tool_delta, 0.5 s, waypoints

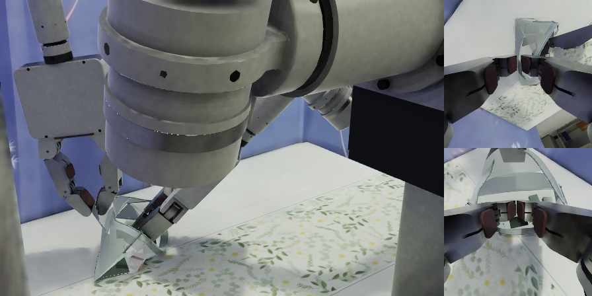R -166 563 953, -67 75 5, 10 3 99, 17. L -230 503 957, 14 99 -1, 98 -14 -11, 17. Camera 582, 0 37 93, 100 0 0

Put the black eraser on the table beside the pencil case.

R479504477500500500499 L501501500500500500499
